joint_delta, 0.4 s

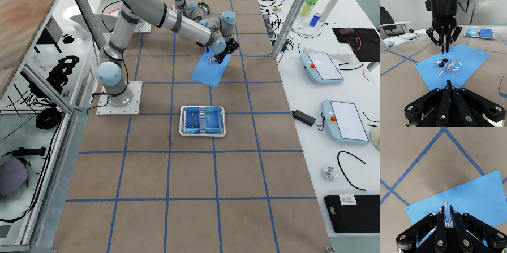R joints 103 -55 88 -123 -90 57, 629 -94 39, -1 0 -100, -71 -71 1, 18. L joints -90 -131 -125 19 41 50, 554 42 16, 36 -75 -56, -90 -43 0, 0. Camera 419 -1112 993, 0 48 -88, 100 -1 0

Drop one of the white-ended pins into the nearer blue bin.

R500495498505500502499
